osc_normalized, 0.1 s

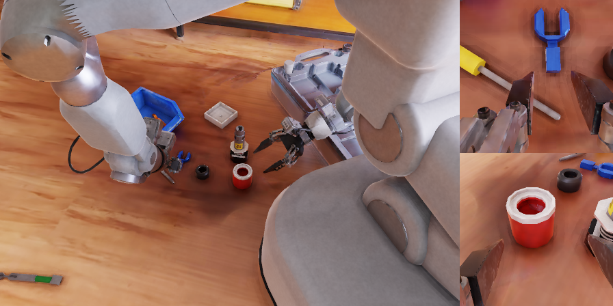R 240 133 55, 8 87 -49, 100 -8 2, 74. L 332 360 40, 45 -36 -82, -63 -78 0, 32. Camera -350 484 867, 60 -26 -75, -40 -92 0

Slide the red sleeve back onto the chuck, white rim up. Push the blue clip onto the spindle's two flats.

[-0.014, 0.020, -0.007, 0.003, 0.001, -0.013, -0.46, 0.000, 0.000, 0.000, 0.000, 0.000, 0.000, 0.36]
